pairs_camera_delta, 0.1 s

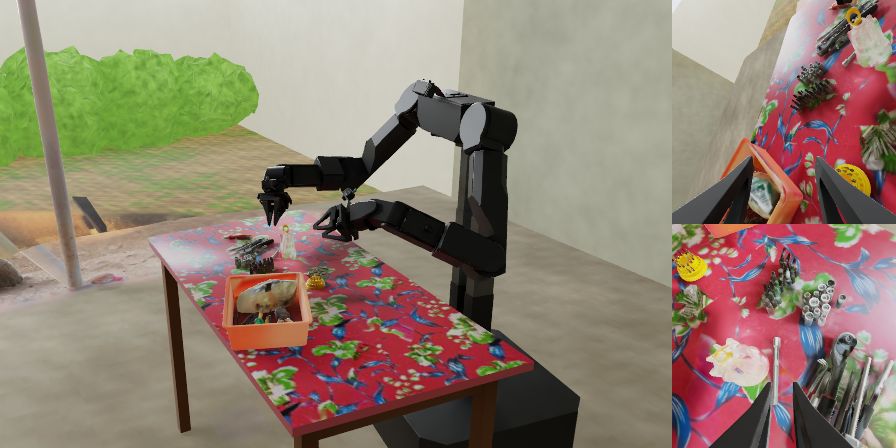R -204 -6 2050, -6 91 -42, -98 3 21, 16. L -41 18 1790, -88 27 39, 48 46 75, 47. Camera 795, 0 -94 -34

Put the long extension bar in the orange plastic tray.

R: position x=+13 y=+44 z=+16 rotation rx=-0.4 ry=+1.5 rz=-1.2 grip=+1 | L: position x=+0 y=+0 z=+0 grip=-1
